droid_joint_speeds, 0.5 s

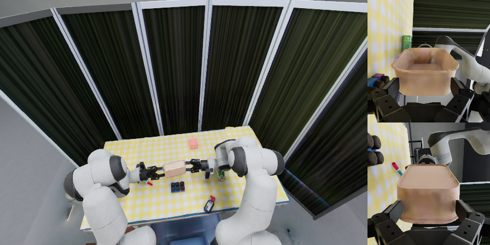R joints -19 34 15 -130 82 95 66, 459 -28 140, 1 100 1, 6 -1 100, 80. L joints 20 31 -1 -134 -76 86 27, 431 132 140, 8 -100 1, 6 2 100, 80. Camera -71 -7 1138, 70 -2 -72, -7 -100 -3

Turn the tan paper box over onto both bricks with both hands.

[0.02, -0.26, 0.02, -0.35, 0.32, 0.22, 0.46, 0.06, -0.04, -0.25, -0.01, -0.35, -0.28, 0.27, -0.49, 0.06]
